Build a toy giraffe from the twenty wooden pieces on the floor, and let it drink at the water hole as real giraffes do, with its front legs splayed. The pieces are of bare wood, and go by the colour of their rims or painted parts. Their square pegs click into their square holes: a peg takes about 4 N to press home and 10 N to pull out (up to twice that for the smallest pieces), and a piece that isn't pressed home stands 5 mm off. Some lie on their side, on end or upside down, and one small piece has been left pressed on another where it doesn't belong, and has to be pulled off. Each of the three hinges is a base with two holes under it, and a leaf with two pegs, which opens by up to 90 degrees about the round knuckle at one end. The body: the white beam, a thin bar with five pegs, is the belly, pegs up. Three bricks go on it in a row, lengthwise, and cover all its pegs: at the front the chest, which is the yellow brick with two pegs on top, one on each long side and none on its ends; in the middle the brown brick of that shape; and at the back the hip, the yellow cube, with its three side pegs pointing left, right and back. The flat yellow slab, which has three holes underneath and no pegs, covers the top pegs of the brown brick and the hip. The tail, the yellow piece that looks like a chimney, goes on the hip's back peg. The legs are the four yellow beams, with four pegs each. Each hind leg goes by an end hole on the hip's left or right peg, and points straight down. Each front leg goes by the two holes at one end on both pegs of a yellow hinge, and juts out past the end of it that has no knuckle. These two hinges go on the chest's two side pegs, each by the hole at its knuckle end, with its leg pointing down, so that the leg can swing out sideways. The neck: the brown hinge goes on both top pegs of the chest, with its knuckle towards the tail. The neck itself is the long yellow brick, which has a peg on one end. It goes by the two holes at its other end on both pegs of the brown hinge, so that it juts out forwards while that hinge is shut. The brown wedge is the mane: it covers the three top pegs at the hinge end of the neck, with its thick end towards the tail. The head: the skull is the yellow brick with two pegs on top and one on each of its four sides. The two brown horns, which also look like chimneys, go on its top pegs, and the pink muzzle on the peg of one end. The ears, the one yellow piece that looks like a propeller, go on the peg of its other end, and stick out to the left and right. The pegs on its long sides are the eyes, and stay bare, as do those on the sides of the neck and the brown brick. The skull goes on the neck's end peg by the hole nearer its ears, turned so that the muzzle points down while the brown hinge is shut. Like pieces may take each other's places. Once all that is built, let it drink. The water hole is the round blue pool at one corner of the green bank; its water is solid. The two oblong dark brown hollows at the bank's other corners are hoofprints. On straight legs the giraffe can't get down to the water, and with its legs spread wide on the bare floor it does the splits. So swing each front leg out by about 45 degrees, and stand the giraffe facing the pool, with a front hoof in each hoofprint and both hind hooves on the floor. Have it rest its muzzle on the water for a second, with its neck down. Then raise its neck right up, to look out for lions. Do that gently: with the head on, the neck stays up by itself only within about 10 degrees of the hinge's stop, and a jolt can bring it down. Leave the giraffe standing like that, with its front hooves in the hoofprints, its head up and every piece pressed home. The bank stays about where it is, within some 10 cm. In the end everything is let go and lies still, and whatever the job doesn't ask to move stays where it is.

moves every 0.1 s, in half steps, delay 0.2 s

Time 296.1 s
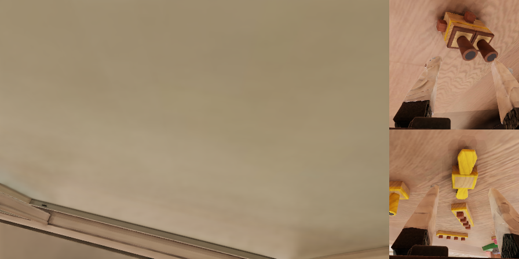C562 R347724411522594474576500565050 L639712364467594502407468480048

L498492498482554493500
L498494498484554493500
L496496499484556493500
L496496499487556494500
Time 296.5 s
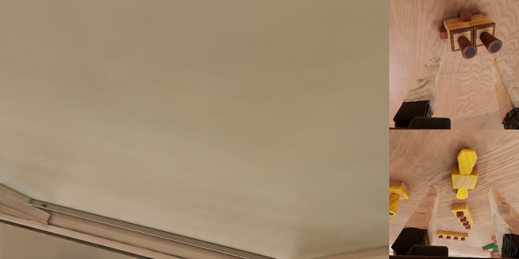C562 R347724411522594474576500565050 L639711364473596502406473523048

L496496501487556494500
L498494498486556492500
L498494500488554492500
L496494503490554492500
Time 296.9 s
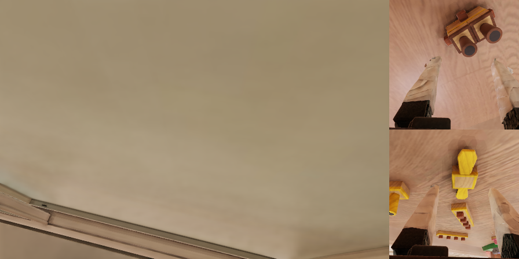C562 R347724411522594474576500565050 L639710364478598501423482562048

L496494503491556494500
L496494503491556494500
L498494502491556494500
L498496502493556493500
